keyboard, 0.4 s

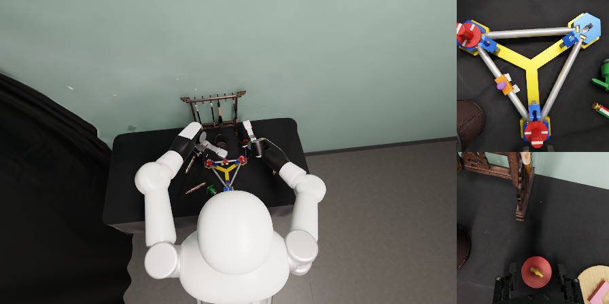R 86 1224 665, -19 79 58, 95 0 31, 57. L -154 1174 532, 10 99 -6, -45 0 -89, 25. Camera 1267, -2 90 44, 100 2 0

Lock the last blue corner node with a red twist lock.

R> a1 f3 w2 L> r5 x1
